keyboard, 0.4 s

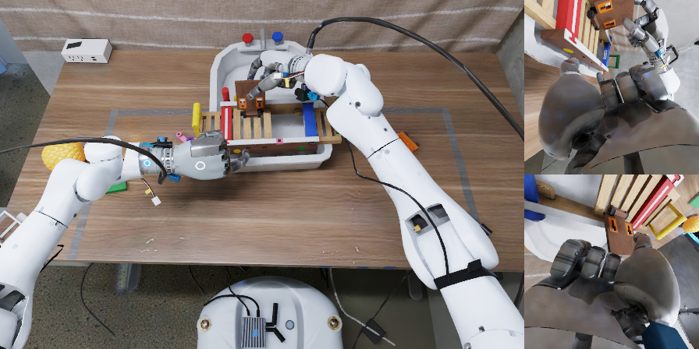R -37 652 568, -50 86 -11, -3 -15 -99, 32, tips -50 -141 234, -47 -180 234, -20 -142 134, 1 -143 131, 21 -149 123. L -79 700 422, 38 48 79, 89 -43 -16, 44, tips -69 139 220, -68 194 221, -32 149 122, -11 150 120, 9 156 112. Camera 845, -1 89 46, 100 1 0

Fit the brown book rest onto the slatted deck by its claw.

R> z20 thumb -2 5 1 index -2 -7 1 L> z2
